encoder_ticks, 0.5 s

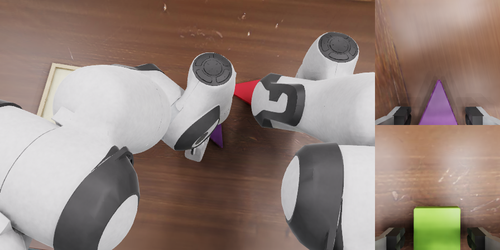R joints -1 38 -1 -118 1 156 44, 579 -245 20, -1 0 -100, -3 -100 0, 64. L joints -17 38 -8 -119 11 156 -66, 511 -34 17, 0 -1 -100, 98 -22 0, 55. Camera 149 -34 1020, 34 4 -94, 12 -99 0
2034,2482,2039,709,2057,3818,2549,64,1855,2482,1953,691,2179,3828,1291,55

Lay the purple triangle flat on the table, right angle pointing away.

2034,2495,2038,718,2057,3821,2551,65,1851,2490,1957,697,2184,3831,1293,55
